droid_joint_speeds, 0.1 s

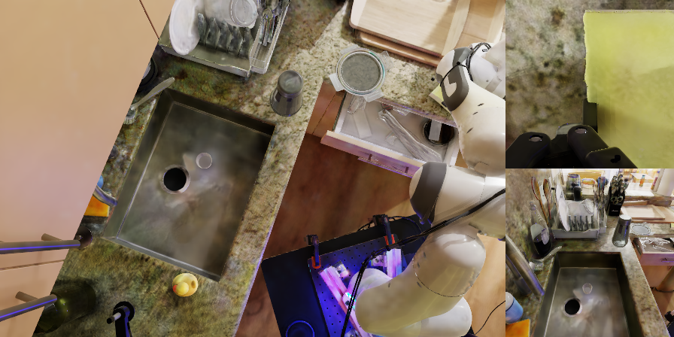R joints -18 34 -24 -101 18 131 -81, 505 -421 186, -1 1 -100, -49 87 1, 58. Camera 274 299 1387, 16 -4 -99, -28 -96 0

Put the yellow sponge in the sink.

[0.19, -0.28, -0.02, -0.28, -0.13, 0.03, 0.20, 0.81]
